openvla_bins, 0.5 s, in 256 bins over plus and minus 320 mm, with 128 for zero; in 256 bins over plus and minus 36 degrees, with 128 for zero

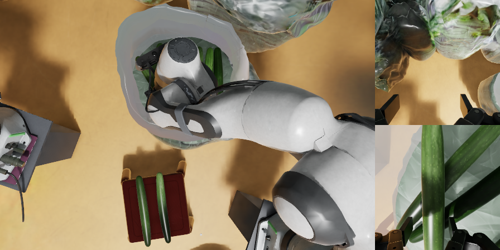R -90 -110 982, -22 17 96, 80 -53 28, 58. L -484 -345 526, 8 -41 91, 94 34 6, 88. Camera 1431, 6 -3 -100

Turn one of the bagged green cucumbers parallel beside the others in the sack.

128 128 128 129 128 128 52 128 128 128 128 128 128 255
